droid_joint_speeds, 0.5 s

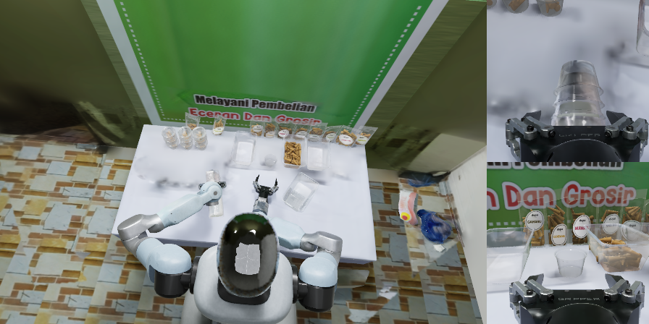R joints -28 69 -52 75 51 21 68, 584 -92 63, 96 -15 -25, -15 -99 0, 92. L joints 25 -50 33 -95 -99 19 -65, 523 203 36, 50 11 -86, 20 -98 -1, 97. Camera -90 11 1477, 47 2 -88, 8 -100 2

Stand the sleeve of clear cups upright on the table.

[0.00, 0.00, 0.00, 0.00, 0.00, 0.00, 0.00, 0.11, -0.22, -0.06, -0.02, 0.21, -0.77, 0.39, -0.27, 0.05]
